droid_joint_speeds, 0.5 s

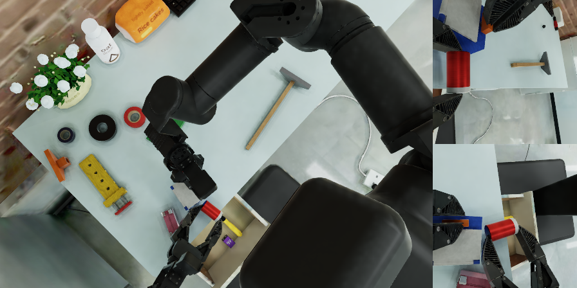R joints -88 -20 118 -94 -9 -13 62, 269 26 88, -37 7 -93, 15 99 1, 11. L joints 24 54 -31 -111 -1 -14 -29, 187 63 41, 17 -87 -47, -98 -10 -17, 61. Camera 199 22 998, 11 -12 -99, -73 -69 0

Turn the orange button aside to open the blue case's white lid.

[-0.06, -0.04, -0.02, -0.09, -0.05, 0.04, 0.04, 0.82, 0.30, 0.24, 0.18, 0.02, 0.44, -0.32, 0.08, 0.82]
